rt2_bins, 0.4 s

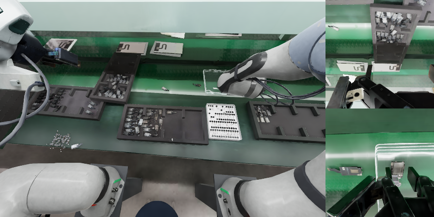R 593 -338 9, 32 0 -95, -1 100 0, 32. L 350 366 400, 51 -1 -86, 0 100 -2, 88. Camera 43 10 704, 47 7 -88, 8 -100 -3

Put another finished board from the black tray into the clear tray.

0 128 128 128 128 128 128 168 128 128 128 128 128 128 0
